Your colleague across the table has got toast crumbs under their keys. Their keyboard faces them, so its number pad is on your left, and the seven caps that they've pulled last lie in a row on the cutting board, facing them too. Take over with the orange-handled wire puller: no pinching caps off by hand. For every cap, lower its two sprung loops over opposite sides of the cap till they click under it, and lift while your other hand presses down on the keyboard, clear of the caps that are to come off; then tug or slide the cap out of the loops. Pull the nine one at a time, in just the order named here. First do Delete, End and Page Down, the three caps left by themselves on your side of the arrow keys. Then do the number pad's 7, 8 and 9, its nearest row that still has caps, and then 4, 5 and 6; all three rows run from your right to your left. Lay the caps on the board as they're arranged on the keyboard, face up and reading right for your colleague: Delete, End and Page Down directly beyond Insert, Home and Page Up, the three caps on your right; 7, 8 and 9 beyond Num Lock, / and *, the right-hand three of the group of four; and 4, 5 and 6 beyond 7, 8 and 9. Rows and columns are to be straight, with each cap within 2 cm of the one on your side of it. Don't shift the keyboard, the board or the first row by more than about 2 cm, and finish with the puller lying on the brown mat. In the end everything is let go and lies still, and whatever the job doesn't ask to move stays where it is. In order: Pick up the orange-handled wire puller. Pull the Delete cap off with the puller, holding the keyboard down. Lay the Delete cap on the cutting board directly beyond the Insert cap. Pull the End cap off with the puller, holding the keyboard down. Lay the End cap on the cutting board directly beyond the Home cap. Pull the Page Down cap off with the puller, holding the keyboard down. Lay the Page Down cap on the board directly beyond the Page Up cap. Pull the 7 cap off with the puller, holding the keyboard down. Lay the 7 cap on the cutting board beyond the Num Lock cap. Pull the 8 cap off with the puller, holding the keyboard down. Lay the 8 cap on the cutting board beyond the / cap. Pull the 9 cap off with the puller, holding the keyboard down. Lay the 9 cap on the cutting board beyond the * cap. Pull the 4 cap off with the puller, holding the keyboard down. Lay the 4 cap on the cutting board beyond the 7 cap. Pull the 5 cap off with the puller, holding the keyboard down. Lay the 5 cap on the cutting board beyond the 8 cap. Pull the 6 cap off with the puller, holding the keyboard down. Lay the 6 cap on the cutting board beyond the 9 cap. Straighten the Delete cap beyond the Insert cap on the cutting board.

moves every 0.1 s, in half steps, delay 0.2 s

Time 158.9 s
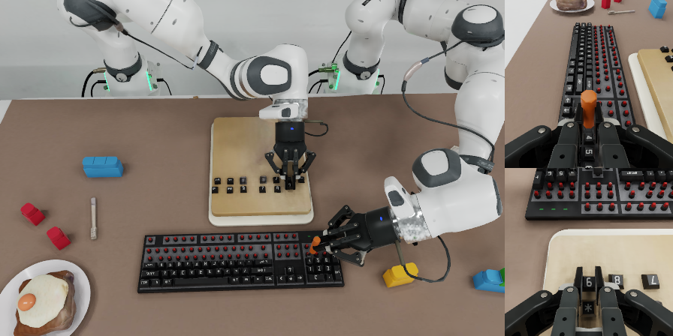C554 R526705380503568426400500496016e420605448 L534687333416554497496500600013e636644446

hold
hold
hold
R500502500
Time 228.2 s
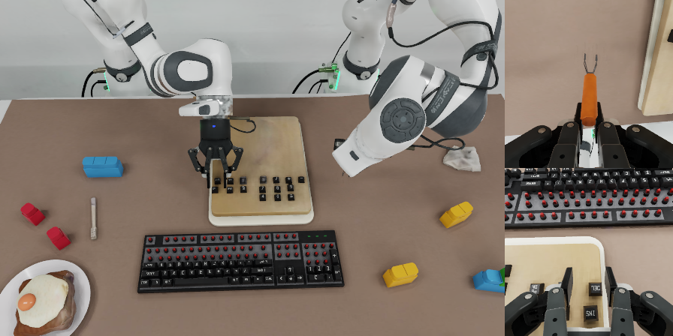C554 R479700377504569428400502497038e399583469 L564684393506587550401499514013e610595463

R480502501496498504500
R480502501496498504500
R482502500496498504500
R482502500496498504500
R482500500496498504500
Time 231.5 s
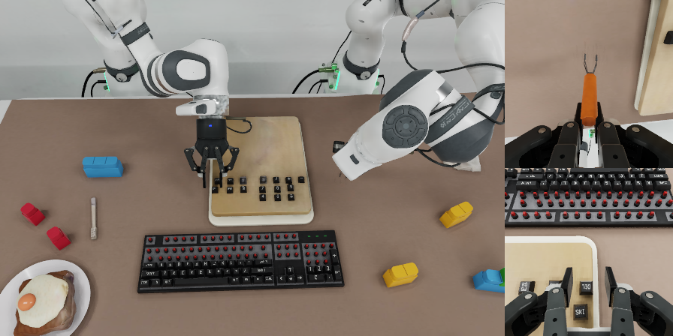C554 R476701377503567426400500496038e399582470 L563685393504586551401497514013e630617452

L507494501
L507500501
L507500501
L504502500
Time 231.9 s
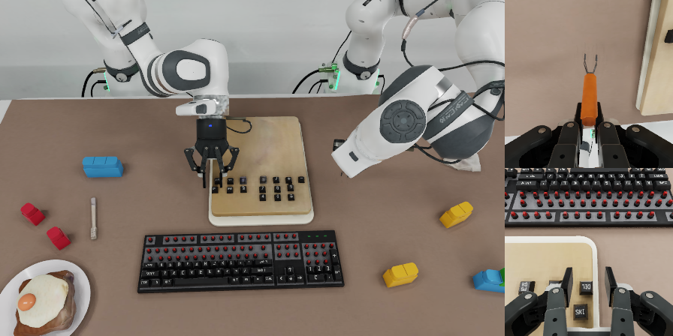C554 R476701377503567426400500496038e399582470 L564684393506586550401498514013e630617453

L504502500
L503502501
hold
hold
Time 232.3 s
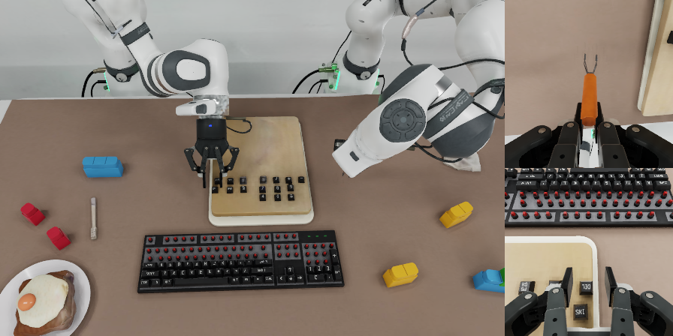C554 R476701377503567426400500496038e399582470 L565684393507587550401500514013e630617453

L497504504
L496504502
L496502502
L496502502
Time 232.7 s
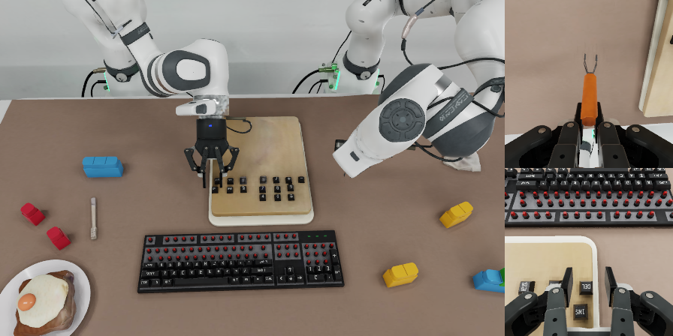C554 R476701377503567426400500496038e399582470 L565684393507587550401501514013e629616453

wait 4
L499500503
L499500507
L502504521
R501500497 L505508533
R501502497 L510514551
R501504497 L514518563
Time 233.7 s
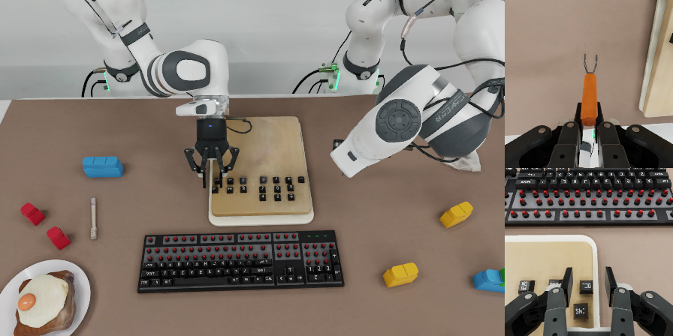C554 R476701378503567426400500496038e399582470 L564685395508586550401500515013e631616454

R501508497 L514520572
R501510497 L514522576
R500512496 L510518569
R500514496 L506514562
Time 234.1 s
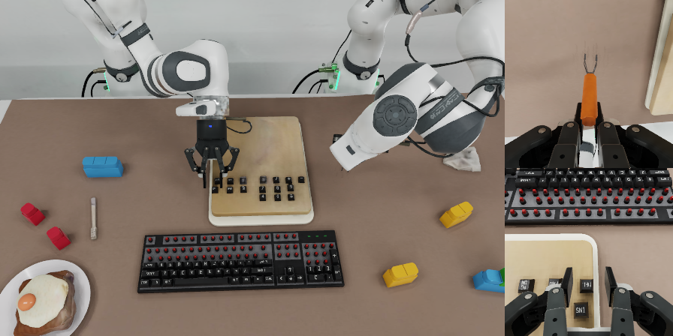C554 R477702378503568427400500496038e399583469 L567689404508586550401499517013e637615458

R499514494 L501508547
R498514492 L498504532498494501490
R499512489 L496502520498494501490
R499512489494500501500 L494502510498494501490
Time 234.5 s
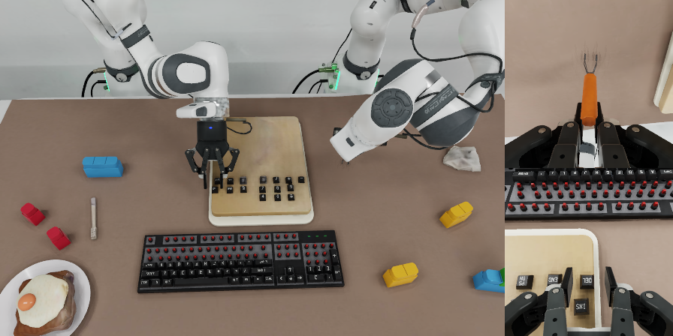C554 R477704379503569428400500496038e398583467 L568693411508586550401499517013e641615462

R501508488493500499500 L494502505497494499490
R501506488493500499500 L493504504497494499490
R502502490493500499500 L495508503497494499490
R501500488494500501500 L495510503497494499490
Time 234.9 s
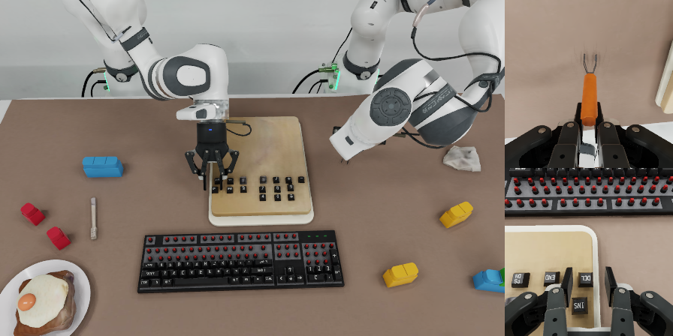C554 R476706379503570428400501496038e398584466 L568693411508586550401499517013e641615462

R501498488494500501500 L496510502497494499490
R501498488492500502500 L496512500497494499490
R502500490494500501500 L496512496497494499490
R504500496 L496512491497494499490
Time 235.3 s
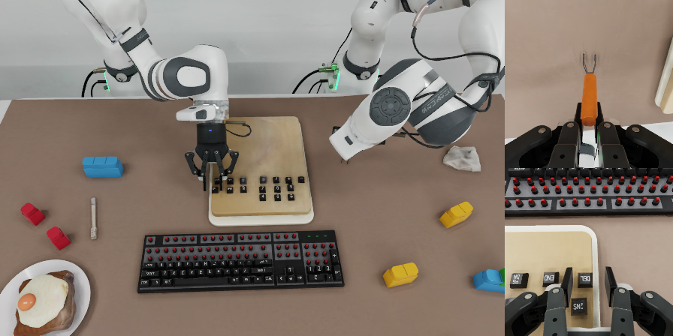C554 R476706378503568427400500496038e398584465 L568693411508586550401499517013e641615462

R504500498497500499473 L495514485497494499490
R501500497500500500473 L493514477497494499490
R499500498500500500474 L492518466497494499490
R499500498500500500489 L489522456497494499490
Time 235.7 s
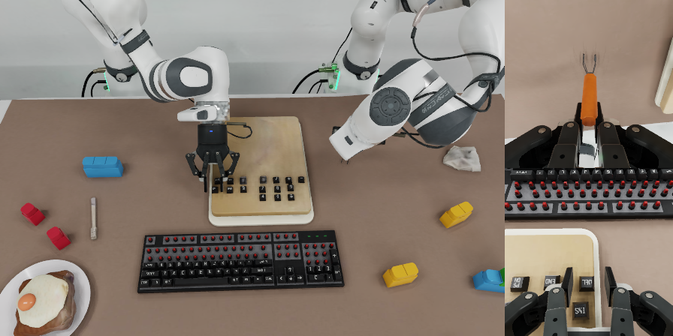C554 R477706377503567426400500496019e398585465 L567693411508586550401499517013e641615462

L489528447
L489532443
L490540440
L492548439
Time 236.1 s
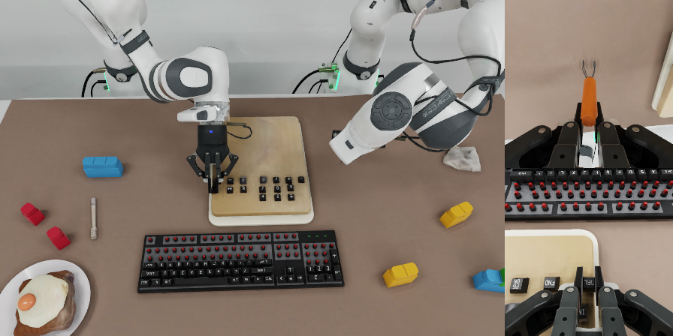C554 R477706377503567426400500496015e398585465 L566694406506586550401499515013e639615460

L493556441
L493562445
L496568453
L495572460
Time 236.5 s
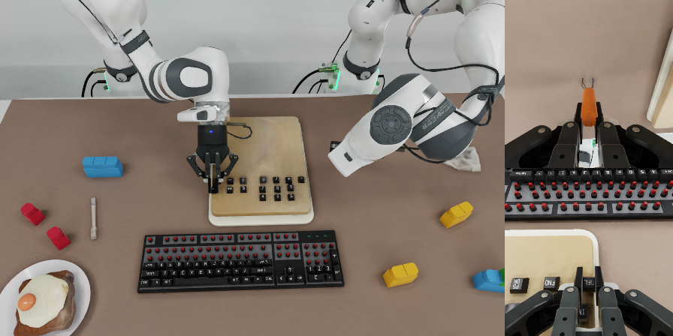C554 R477706377503567426400500496015e398585465 L565698399507587549401500514013e635617456

L496572470
L492568479
L489556483
L488548486
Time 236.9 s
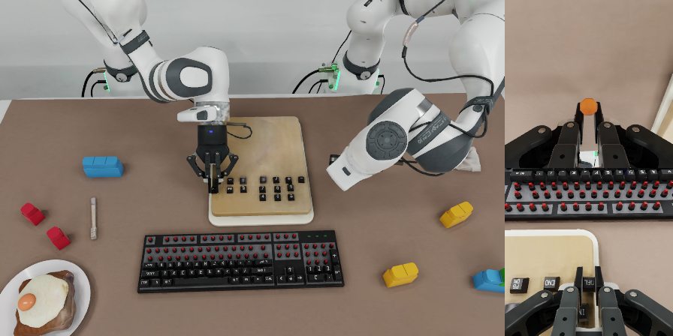C554 R477706377503567426400500496015e398585465 L566704396508587548401501514013e633619453

L487540484
L487536484
L488536486
L487538487
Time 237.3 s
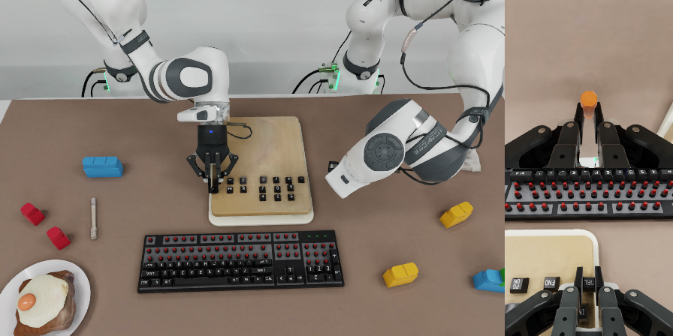C554 R477706377503567426400500496015e398585465 L566708395508587549401501514013e633622452

L487534487
L487532487
L487526488
L487522488
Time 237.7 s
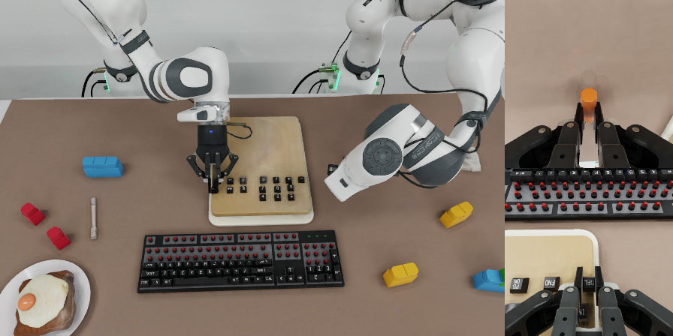C554 R477706377503567426400500496015e398585465 L566711395508587549401501514013e633622451

L487520488
L487518487
L487518487
L487516488
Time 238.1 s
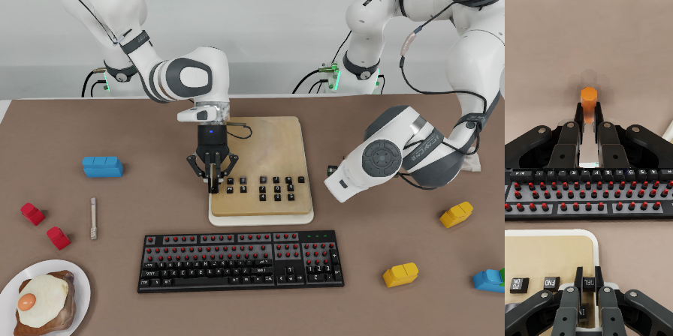C554 R477706377503567426400500496015e398585465 L566711395508587549401501515013e633624451

L488512490
L493506495
L494500496
L494500496
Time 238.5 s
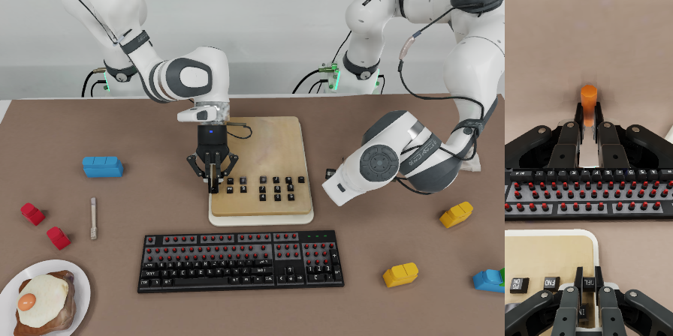C554 R477706377503567426400500496015e398585465 L565713394507586550401500515013e633626449

L495500498
L495500498
L495500498498500501526
R503500501 L495500498498500501526
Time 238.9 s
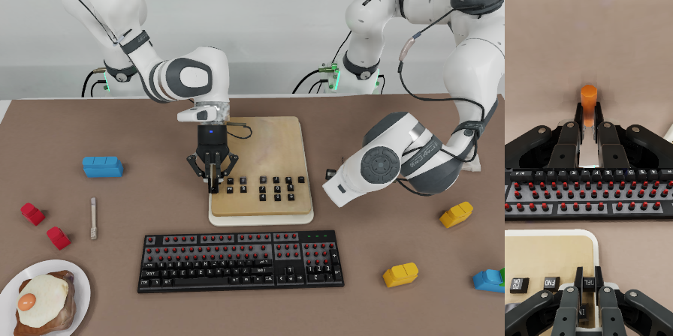C554 R477706377503567426400500496015e398585465 L565713393507586550401500515013e633627449

R505500502 L495500498498498501526
R510500502 L496498500500498500517
R512500501 L496494502500498500505
R512500501 L498494501
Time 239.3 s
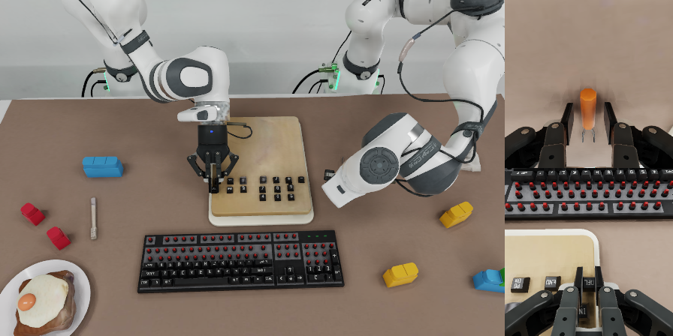C554 R477706378503567426400500496015e398585465 L565714393507586550401499515039e633627449

R508500498 L499492503
R506500499 L501494502
R504500498 L501488502
L504484503
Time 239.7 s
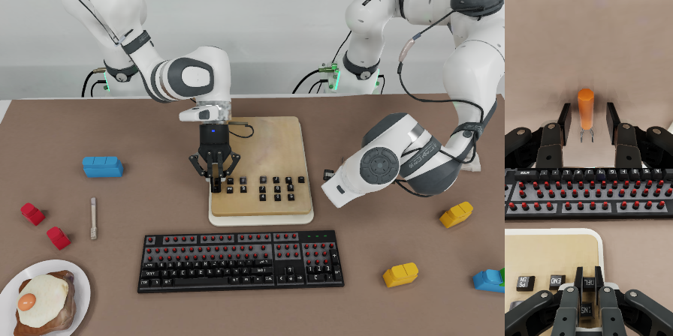C554 R478706378504567426400501496015e399585464 L564714393506587549401499515040e633627449

L504472503
L505462506
R502500499501500502514 L508446507
R500500500501500502514 L509436509
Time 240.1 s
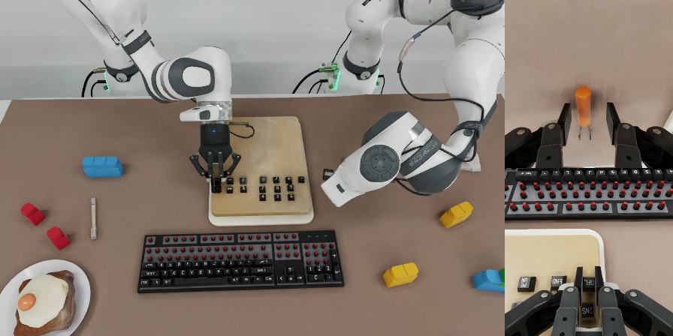C554 R479706378503567426400501496015e399585464 L563712392506587549401499515040e633627449

R497500499501500502514 L512426510
L513420512
L515418512
L516420514
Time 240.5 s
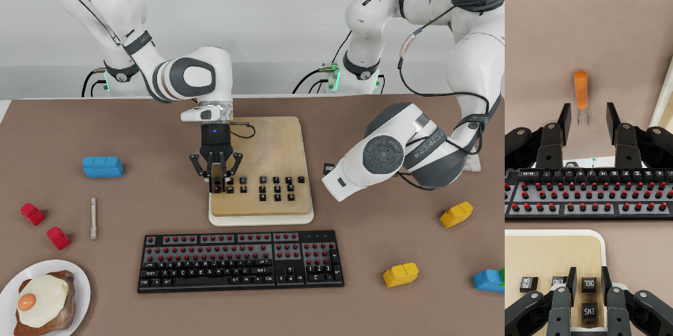C554 R479706377503567426400500495029e399585464 L562704391505587549401498515040e632625449

L516426514
L514434515
R498492501 L514446515
R500486500 L513456513
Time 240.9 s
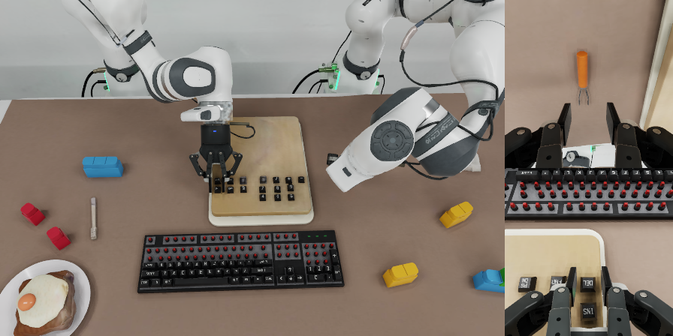C554 R479706377503567426400500496029e399585464 L563694391505587548401498514040e631622450

R501472502 L513468513
R501460502 L512476514
R502442504 L513482516
R498428505 L511484517
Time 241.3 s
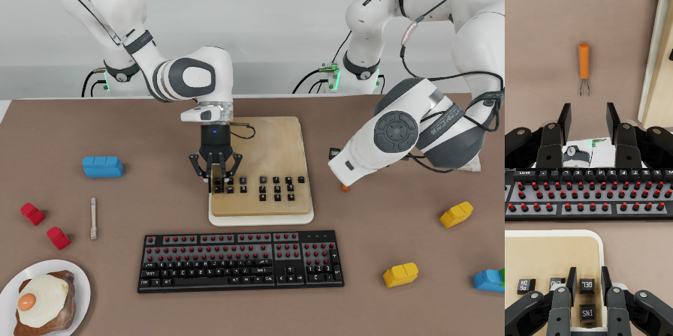C554 R479705377502568427400499497029e399585465 L563690391505587548401498514040e631620451

R492412506 L513488512
R487406506494498501500 L511492508
R484424508494498501500 L509498504
R482432509492498502500 L506502504
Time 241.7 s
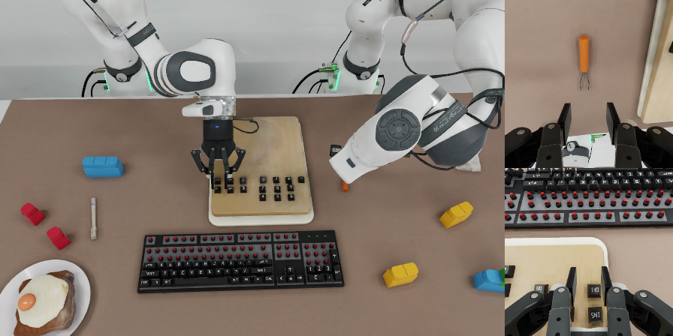C554 R481697376503570428400501497029e400582469 L564688393506587550401499513040e630619452

R481444512494498501500 L504506503
R479452515 L500508504
R479464515 L497506504
R477468516 L496504502
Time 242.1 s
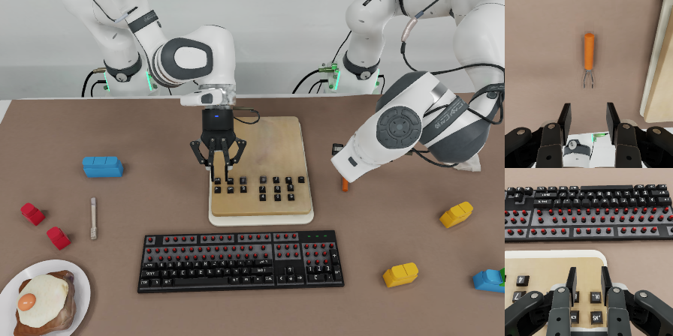C554 R482688375504569427400502496029e401579477 L565688393507586550401500514040e630617453

R478472518 L497502499
R478472518
R477472516 L496502497
R477476516496500504500 L496502497
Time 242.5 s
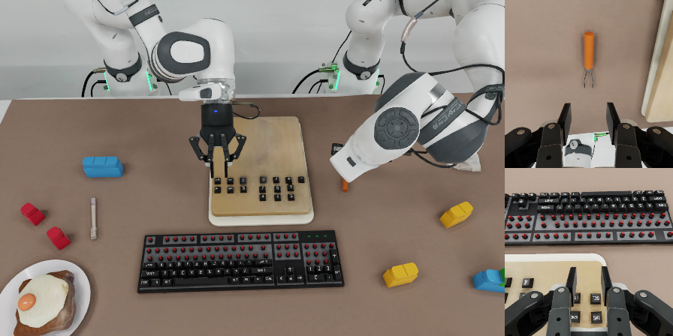C554 R482685376504569427400502496029e402578480 L565688393508586550401500515040e630617453

R477476516496500504500 L496502497
R479476515
R479480515
R479484515495500503500
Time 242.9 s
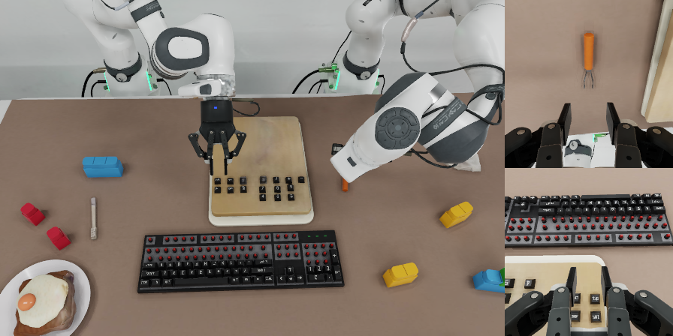C554 R481682376504569428400501496029e403577483 L565688393507587550401500514040e630617453

R477488516
R479492515
R479492515
R478492513
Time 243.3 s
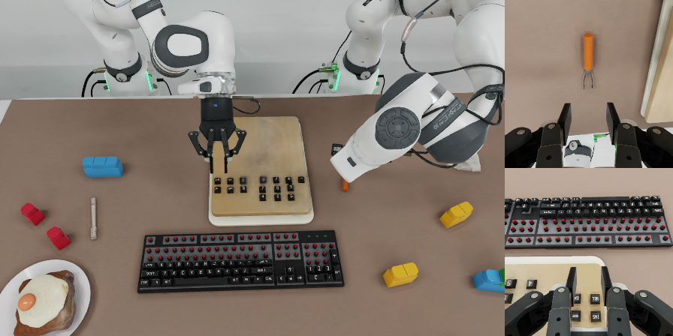C554 R481682376504569427400501496029e404577485 L565688393507587550401500514040e630617453

R479490513495500503500
R486486507495500503500
R492484502495502503500
R497484499
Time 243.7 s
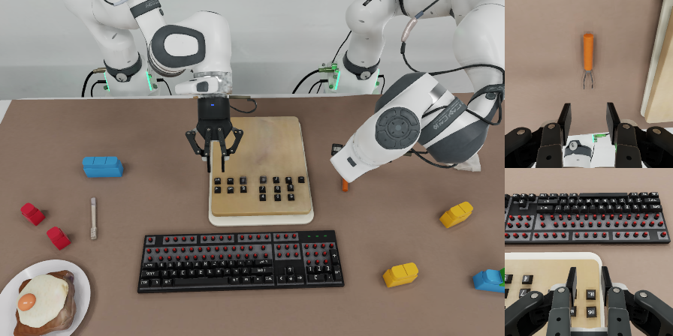C554 R479682378504569427400500495029e405576488 L565688393507587550401500514040e630617453

R502490499
R503496496
R503502496
R503504496
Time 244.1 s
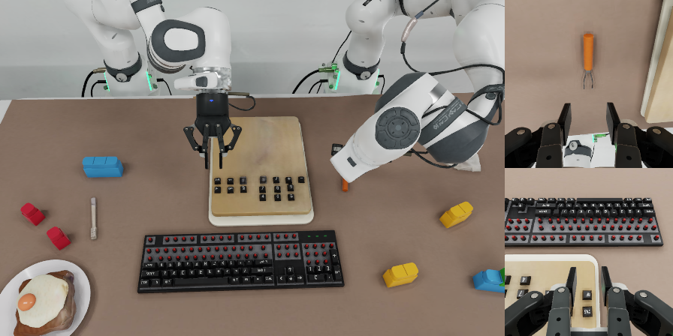C554 R478680378503567426400499496029e406576491 L565688393507587550401500514040e630617453

R503504496
R503504496
R504504498
R504504498
R504504498
R504504498
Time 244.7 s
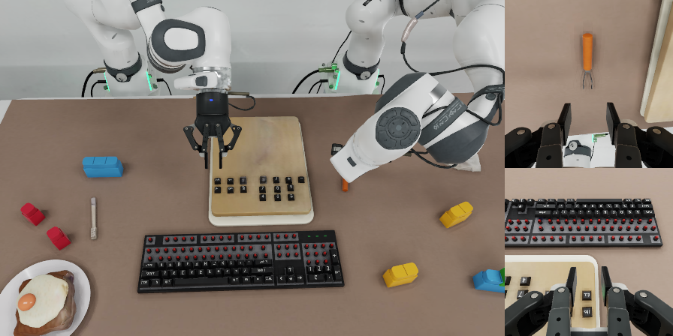C554 R478680378502567426400499496029e406576491 L564688393507587550401499514040e630617453

R504504498
R504504498
R504504498
R504504498
R503502496
R503500496
R503498496
R503498496
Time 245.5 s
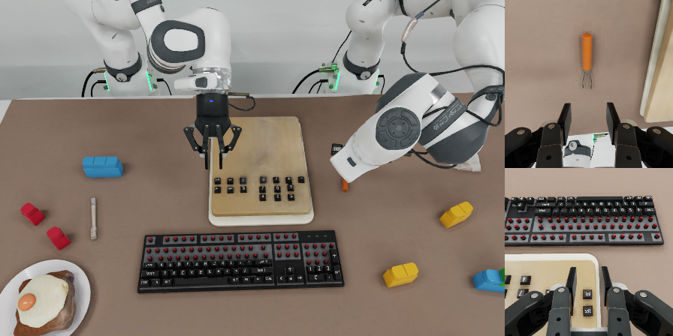C554 R478681378503568427400500496029e405576490 L564688393506586550401499515040e630618453

hold
hold
hold
hold
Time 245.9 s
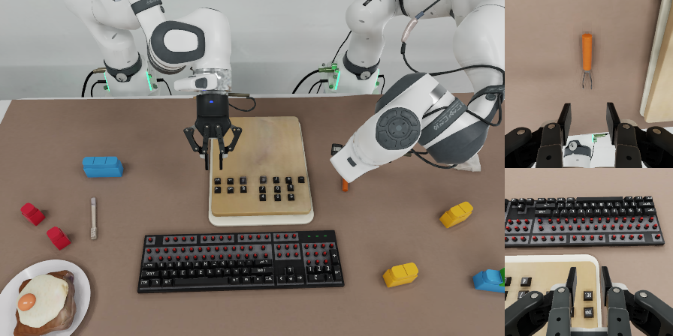C554 R479681377503568427400500497029e405576490 L564689393507587550401499515040e630618453

hold
hold
hold
hold
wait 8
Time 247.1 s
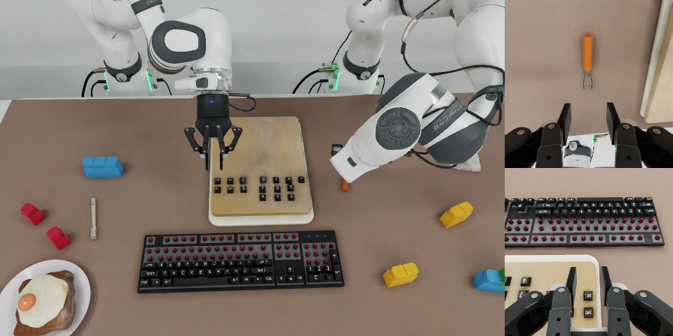C554 R479681377503568426400500496029e405576490 L565689393507587550401499515040e630618453

hold
hold
hold
hold
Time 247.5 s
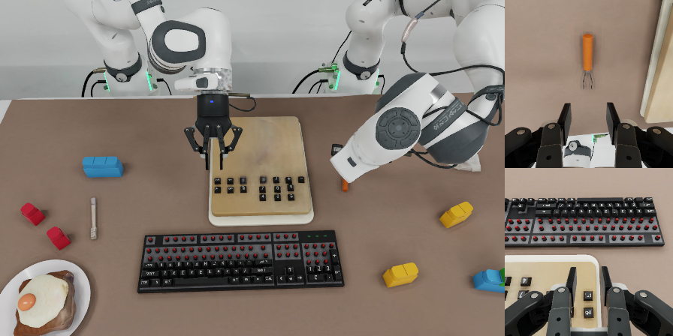C554 R479681377503568426400500496029e405576490 L564689393507587550401499514040e630618453

done
